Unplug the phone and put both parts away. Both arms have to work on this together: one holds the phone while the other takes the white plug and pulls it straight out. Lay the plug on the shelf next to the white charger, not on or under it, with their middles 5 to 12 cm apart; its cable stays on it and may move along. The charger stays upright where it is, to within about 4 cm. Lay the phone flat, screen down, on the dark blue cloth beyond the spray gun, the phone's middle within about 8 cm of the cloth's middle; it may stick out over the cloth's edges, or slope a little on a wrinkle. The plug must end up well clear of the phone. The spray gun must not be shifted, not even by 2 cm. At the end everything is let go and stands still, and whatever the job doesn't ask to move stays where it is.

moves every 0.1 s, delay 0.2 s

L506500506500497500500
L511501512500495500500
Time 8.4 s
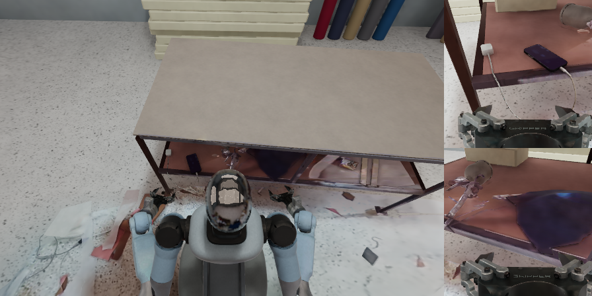C557 R585794372477555580596500528104e577758224 L422798370520558579597502474104e436761225

L524499524501492499500e501511509
L530500531501489499500e480506510
L543499537501488498500
L547501540500487499500
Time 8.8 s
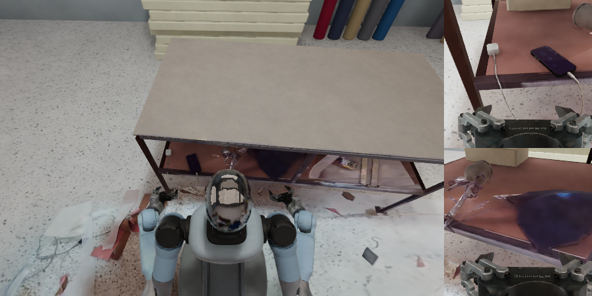C557 R585794372477555580596500528104e577758224 L425799376510558581599503486104e435764228

L551506543499484499500e435532576
L557508547499482499500e462553600
L559510551498481500500e498566613
L561510555498480500500e535569615
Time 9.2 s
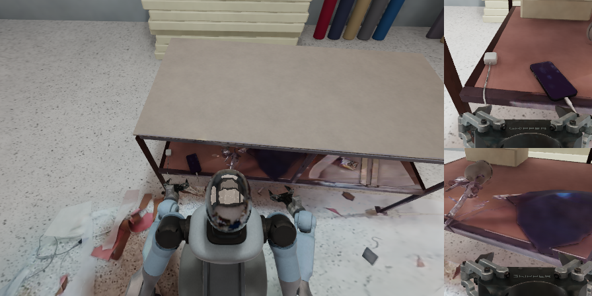C557 R585794372477555580596500528104e577758224 L437798390496556583600501505104e419769243

L554511555499484500500e548555601
L546511553501490500500e545534580
L522514537501495500500
L504517524
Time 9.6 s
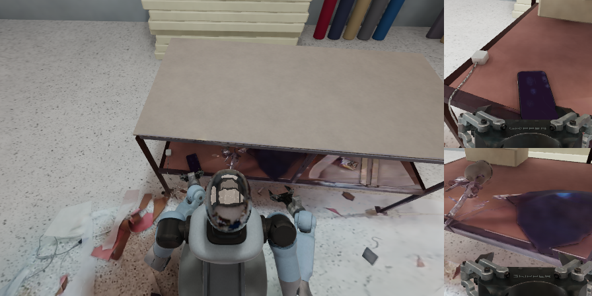C557 R585794372477555580596500528104e577758224 L455803408476558578596501529104e426788276

L498513514e485497521
L497508509e479495520
L498502505
L500500502
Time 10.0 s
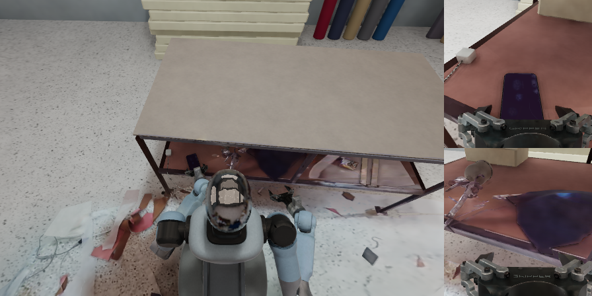C557 R585794372477555580596500528104e577758224 L458809417474558577595500532104e429791287

hold
hold
hold
L499501502500499500489
L498503503500498500489
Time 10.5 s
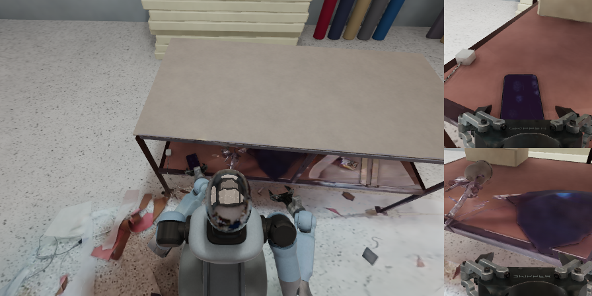C557 R585794372477555580596500528104e577758224 L457809418474557578595500532104e426790290

L498504504500499500492
L498504505e488496512
L498503505500499500500e487495513
L498501504
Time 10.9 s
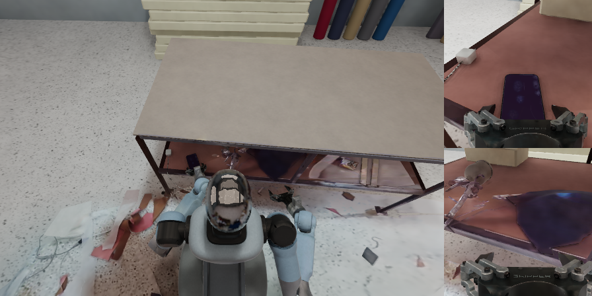C557 R585794372477555580596500528104e577758224 L457810419473558577594500533093e426790291

L500503503
L499504503
L499505504
L499505504e493497507
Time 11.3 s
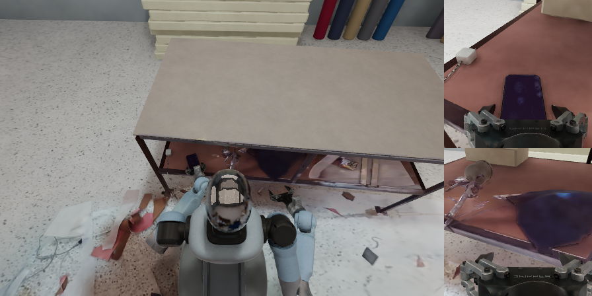C557 R585794372477555580596500528104e577758224 L456811420472558577594501534093e423789294

L498505504e491496508
L498504504
L500503503
L501504502
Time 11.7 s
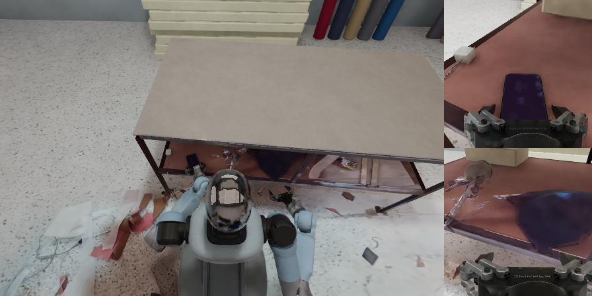C557 R585794372477555580596500528104e577758224 L455813422472558577594501534093e421788295

L501504501
L500505500
L500505500
L500506499
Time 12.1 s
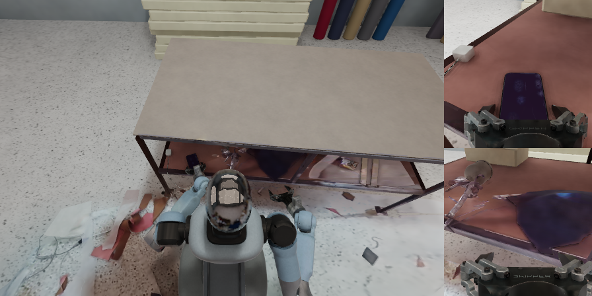C557 R585794372477555580596500528104e577758224 L455814422472557577594500534093e421788296

L501508499e495498502
L500500500500500500500
hold
hold
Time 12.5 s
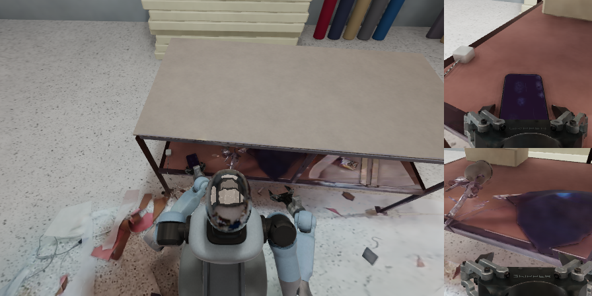C557 R585794372477555580596500528104e577758224 L455814423472556578594500534093e420788296

hold
L500500500
L500499500
L500499500501500500460
L500499500501500500460
L501500500500500500460
